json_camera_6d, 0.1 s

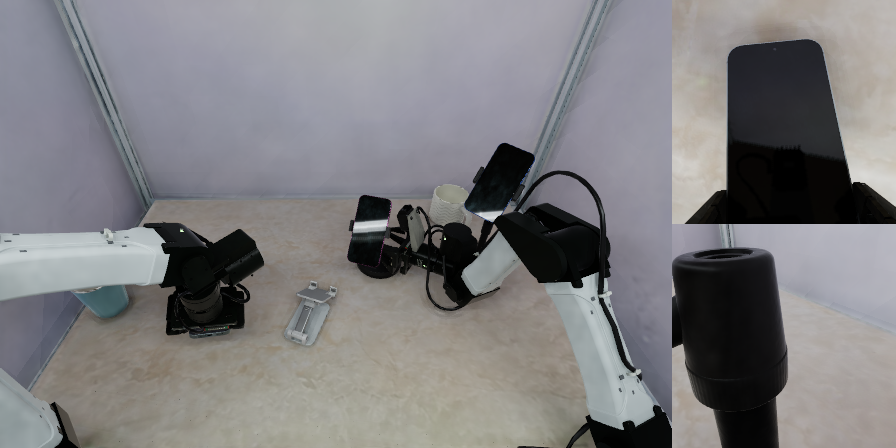R 111 40 873, -83 -31 46, 55 -53 65, 66. L -234 184 669, -18 54 82, 97 -3 24, 72. Camera 661, 0 -77 -64
{"right": {"position": [0.111, 0.040, 0.873], "rotation": [-0.038, -0.791, -0.611, 0.551, -0.527, 0.647], "gripper": 0.066}, "left": {"position": [-0.234, 0.184, 0.669], "rotation": [-0.152, -0.843, 0.516, 0.971, -0.030, 0.237], "gripper": 0.072}}

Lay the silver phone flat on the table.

{"right": {"position": [0.111, 0.038, 0.871], "rotation": [-0.038, -0.788, -0.615, 0.551, -0.530, 0.645], "gripper": 0.066}, "left": {"position": [-0.290, 0.190, 0.694], "rotation": [-0.364, -0.905, 0.219, 0.892, -0.271, 0.362], "gripper": 0.031}}
